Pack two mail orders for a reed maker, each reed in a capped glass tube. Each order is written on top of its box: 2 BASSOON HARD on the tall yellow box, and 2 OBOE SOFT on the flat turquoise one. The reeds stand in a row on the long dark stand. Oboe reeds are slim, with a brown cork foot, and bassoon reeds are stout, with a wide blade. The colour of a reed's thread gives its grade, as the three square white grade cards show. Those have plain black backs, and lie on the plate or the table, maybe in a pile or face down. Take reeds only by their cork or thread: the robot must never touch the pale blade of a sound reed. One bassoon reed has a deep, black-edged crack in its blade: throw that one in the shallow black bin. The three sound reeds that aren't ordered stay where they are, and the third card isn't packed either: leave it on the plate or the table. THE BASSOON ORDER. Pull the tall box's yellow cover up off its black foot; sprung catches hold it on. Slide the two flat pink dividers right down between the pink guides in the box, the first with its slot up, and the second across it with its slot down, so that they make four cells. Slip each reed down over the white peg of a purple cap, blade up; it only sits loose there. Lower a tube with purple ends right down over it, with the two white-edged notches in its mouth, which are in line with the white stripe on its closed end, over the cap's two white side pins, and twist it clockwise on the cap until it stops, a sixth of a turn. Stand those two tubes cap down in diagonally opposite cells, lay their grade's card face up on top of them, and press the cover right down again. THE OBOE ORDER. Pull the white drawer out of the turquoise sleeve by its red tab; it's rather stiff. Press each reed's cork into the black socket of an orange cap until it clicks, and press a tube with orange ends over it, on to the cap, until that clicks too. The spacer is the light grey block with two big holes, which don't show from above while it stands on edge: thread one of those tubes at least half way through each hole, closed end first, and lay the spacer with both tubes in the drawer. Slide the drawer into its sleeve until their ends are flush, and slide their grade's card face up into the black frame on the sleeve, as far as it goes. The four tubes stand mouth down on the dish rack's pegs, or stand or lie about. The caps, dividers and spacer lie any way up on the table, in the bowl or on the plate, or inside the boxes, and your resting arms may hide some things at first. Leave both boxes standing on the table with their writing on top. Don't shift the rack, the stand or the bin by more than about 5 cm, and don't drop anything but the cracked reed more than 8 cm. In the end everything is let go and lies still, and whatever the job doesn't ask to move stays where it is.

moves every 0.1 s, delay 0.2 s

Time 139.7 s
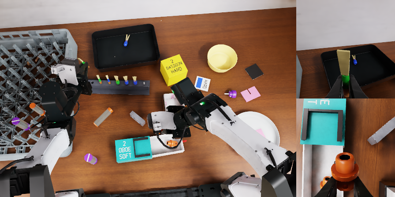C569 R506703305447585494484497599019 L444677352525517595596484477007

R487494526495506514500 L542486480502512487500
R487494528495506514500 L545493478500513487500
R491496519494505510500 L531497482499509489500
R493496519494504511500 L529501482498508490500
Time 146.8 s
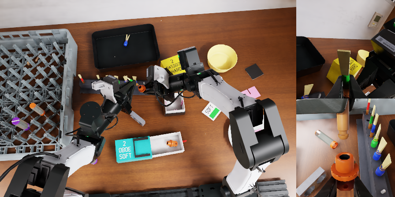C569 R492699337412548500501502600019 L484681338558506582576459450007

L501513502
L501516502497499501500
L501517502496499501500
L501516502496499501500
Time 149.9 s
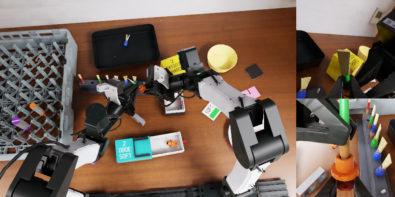C569 R492699337412548500501502600019 L486687338557509581576458451007

hold
L501502500
L503505500
L504507500
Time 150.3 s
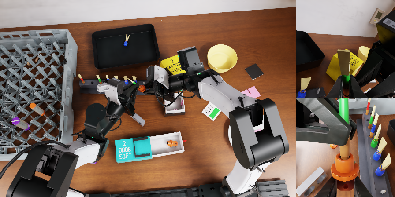C569 R492699337412548500501502600019 L486687338557508582576459451007

L504508499
R499498499 L505509499
R499498499 L505509499
R499498499 L505509499
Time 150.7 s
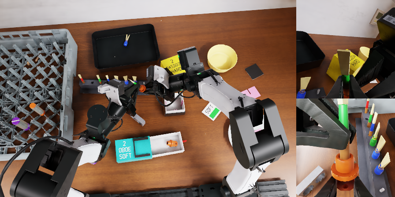C569 R492699337413549500501501600019 L486689338556507582577459451007

R498497498 L506510498
R498497498 L506512498
R497496497 L506511497497502501500
R497496497 L505511497497502501500
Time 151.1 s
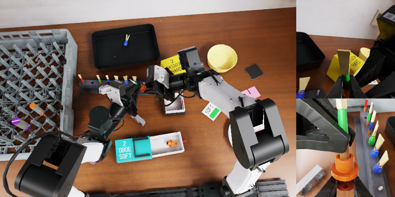C569 R492700338413550502502501600019 L487689339555505583577459451007

R497496497 L505510497497502501500
R497496497 L504510497496502502500
R497496497 L504510497496502502500
R497496497 L505510497497502501500
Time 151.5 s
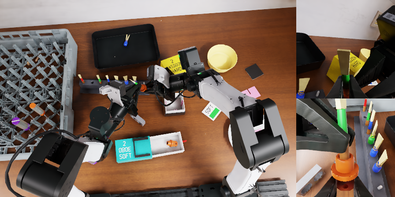C569 R493700338413550502502501600019 L487689339555505583577459451007

R497496497 L505510497497502501500
R497496497 L505510497496503502500
R497497497 L505511497496503502532
R497497497 L505510497496503502532
L504507497497503501516
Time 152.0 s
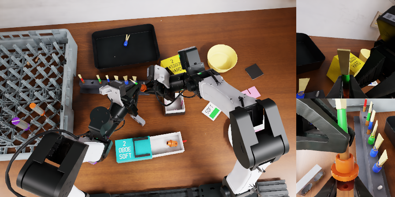C569 R492699336412548499500502600019 L487690339555506584578459452023

R505505509503504496500 L504504497
R506506510503505495500 L503503498
R506506510502504495500 L503503498
R505505509502504496500 L492491492503500499500
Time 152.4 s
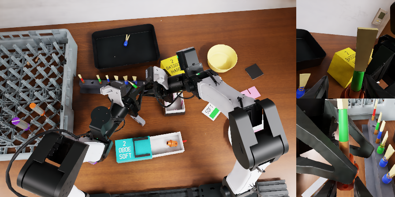C569 R490697334411545495497504600019 L487691339555508583578459452039

R505504508502504496500 L480479487507497497500
R504503507502503497500 L474479478508497498500
R503502505502502498500 L472478476508497499500
R502500503 L472487484505496503500
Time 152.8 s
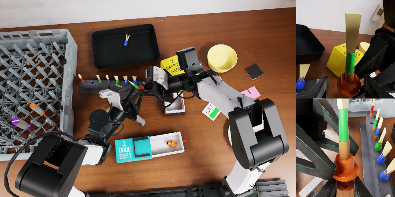C569 R491699336412547498499503600019 L484691334556507583577459452039

R501499502 L472492493503495506500
R501499502 L466492506503492509500
L461488515504490511500
L463485518505491511500
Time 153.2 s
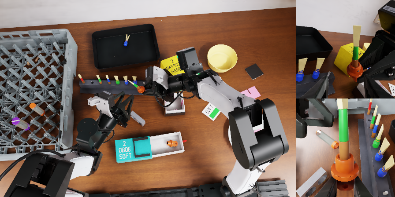C569 R491699336413549499500502600019 L476691330551511585581461456039

L463481519506491512500
L460479519506492512500
L460479518506492512500
L459477516506493513500
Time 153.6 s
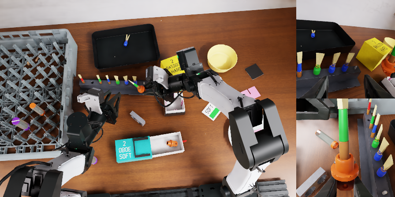C569 R491699336413548499500502600019 L463694334540522589589468467039

L457477514505493513500
L457475512506493513500
L456474509506494512500
L455476506505494512500
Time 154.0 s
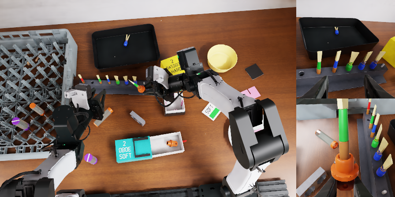C569 R491699336413548499500502600019 L449695336530531590594476477039

L456476505505495512500
L457477501505495512500
L457479497504496512500
L456480494503496512500
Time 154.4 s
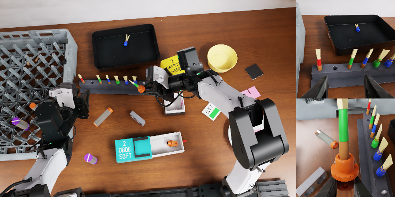C569 R491699336413548499500502600019 L435695336520537590597483485039

L457481492503496512500
L458482489503496512500
L459484487503497511500
L469482492504499510500
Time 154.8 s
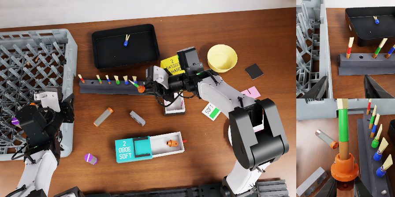C569 R491699336412548499500501600019 L422697330511545589599488493039

L471483490504499510500
L470486485503498509500
L464489480502497509500
L472488486503499509500
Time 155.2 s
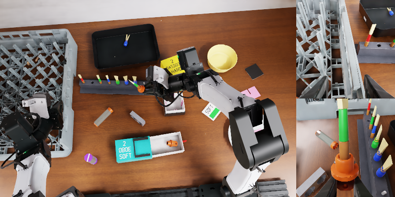C569 R491699336412548499500501600019 L413699324506549587600491498039

L474489485503499508500
L475490484502499508500
L473490483502498507500
L476488487503499508500
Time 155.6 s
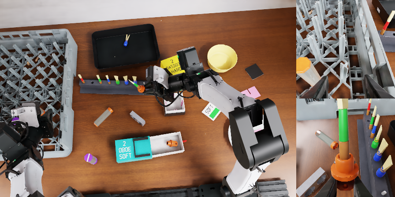C569 R491699336412548499500501600019 L404702317501552585600492504039

L483485495504500508500
L483485499504500507500
L482486501504500506500
L479487501503499506500
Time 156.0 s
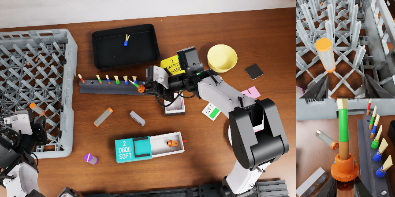C569 R491699336412548499500501600019 L400703313499553585600494505039

L483488501502499505500
L486489505503499505500
L488490508503500505500
L488491510502500505500
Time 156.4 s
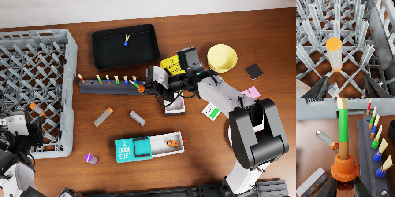C569 R491699336412548499500501600019 L397703312497553585600495507039

L488490511502500505500
L487489511503499505500
L488489509502499505500
L490489506502498505500
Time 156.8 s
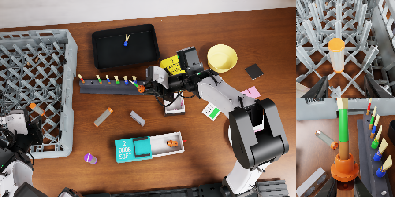C569 R491699336412548499500501600019 L396703314498553585600495506039

L489488505502498505500
L490488505502498505500
L490488504502498504500
L491490504502498504500
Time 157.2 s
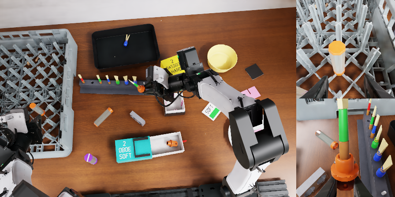C569 R491699336412548499500501600019 L396703314497553585600496506039

L494493502502499503500
L497496501
L498497500
L499497500
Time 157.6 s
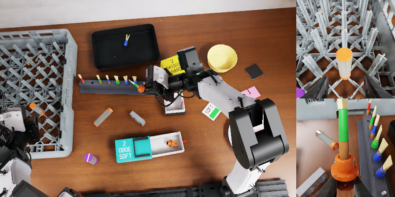C569 R491699336412548499500501600019 L394702315495551586600498507039

L499498500
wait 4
L500500503
L500502506
L500505507
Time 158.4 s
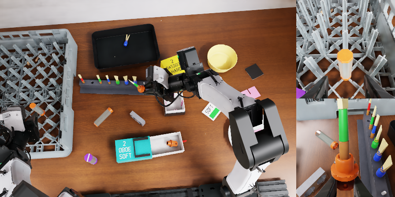C569 R491699336412548499500501600019 L393701316494550586600500507039

L501509507
L501511505498499497500
L500511505498499497500
L500512506498499498500
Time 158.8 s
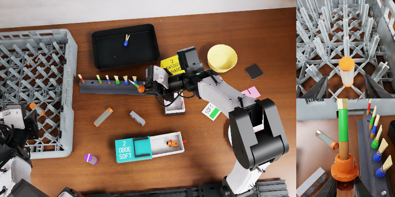C569 R491699336412548499500501600019 L393700318494549587600501506039

L500513506497500498500
L500514506497500498500
L500513507498499498500
L500513507498499497500
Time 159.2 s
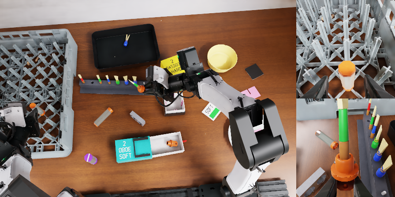C569 R491699336412548499500501600019 L393701320494549587600502506039

L501514507497499497500
L501514506497499497500
L500513506497499498500
L500513506497499497500
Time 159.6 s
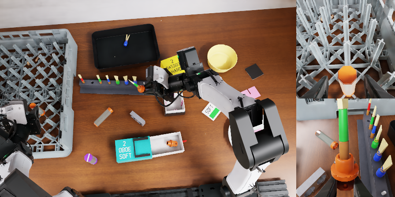C569 R491699336412548499500501600019 L393703323494548587600502506039

L500514507497499497500
L500513505498499498500
L501512502498499498500
L501511500497499497500
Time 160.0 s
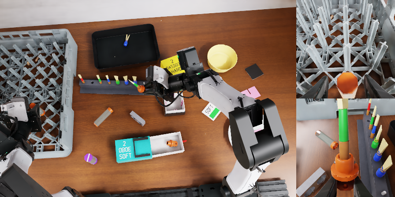C569 R491699336412548499500501600019 L392704325494548587600502506039

L502512499497500497500
L502511499497500497500
L502511499497500497500
L503511498497500497500
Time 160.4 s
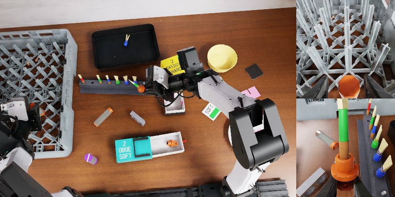C569 R491699336412548499500501600019 L392704326493548588600502507039

L503511497497500497500
L503511497497500497500
L503510496497499498500
L504503486498500498500
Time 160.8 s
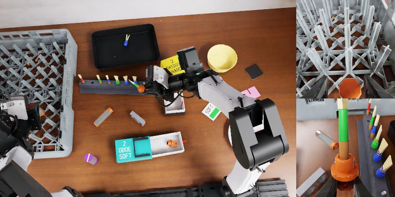C569 R491699336412548499500501600019 L392704326493548588600502506039

L504496475499500499500
L508495463
L510496460500501501500
L511492466502503503500
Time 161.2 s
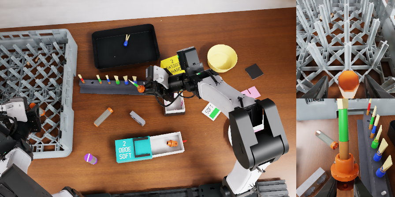C569 R491699336412548499500501600019 L393705320493551586600498509039

L508488480504504505500
L503482490504505505500
L500477495504504505500
L497477502505504506500
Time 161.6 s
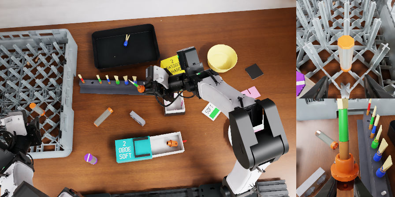C569 R491699336412548499500501600019 L395705311494553584599496510039

L494477510506503507500
L496483511505503505500
L497487512504503504500
L497490513503502503500
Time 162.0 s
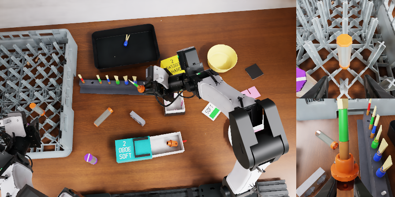C569 R491699336412548499500501600019 L394703311494553585600497509039

L497490513503501503500
L496490510503500503500
L495489507503500503500
L495489505503500503500
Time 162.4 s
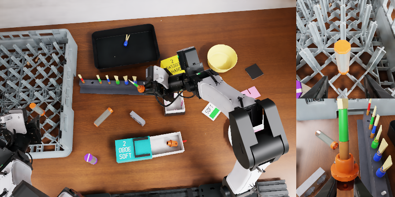C569 R491699336412548499500501600019 L395704314495553585600497507039

L495488505503500503500
L495488505503500503500
L495487505503501504500
L497490504503501503500
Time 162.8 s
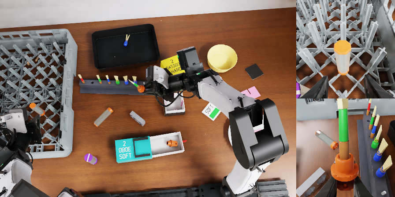C569 R491699336412548499500501600019 L394703314495553585600497508039

L499493502502501502500
L500496501
L501496501
L501497501
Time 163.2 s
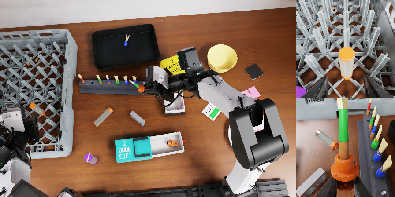C569 R491699336412548499500501600019 L393702315494551586600499508039

L501497500
L501497500
L501497500
hold
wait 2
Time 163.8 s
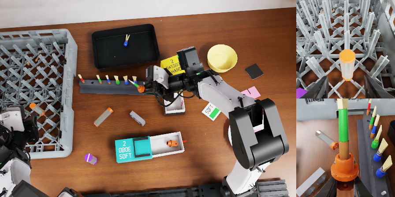C569 R491699336412548499500501600019 L393701315494550586600499507039

hold
hold
hold
L501503501
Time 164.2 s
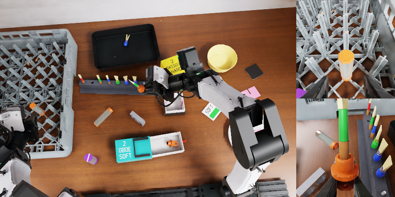C569 R491699336412548499500501600019 L393701315495550586600499507039

L501506502
L502509502499499499500
L504514502498499498500
L505518501496499496500
L505521499495498495500
L502519500496497496500
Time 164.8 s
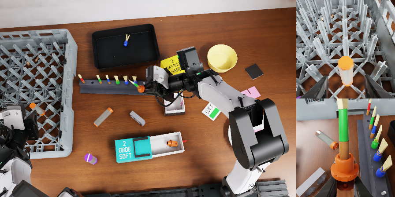C569 R491699336412548499500501600019 L394700317495548587600502505039

L499516502497496497500
L498516503497496497500
L498516503496496497500
L497514503497496497500
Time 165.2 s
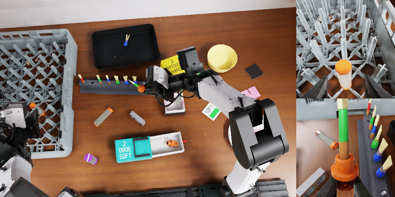C569 R491699336412548499500501600019 L394700319495548588600502505039

L496511504497496498500
L495511505498497498500
L495512506498497498500
L495513507498497498500
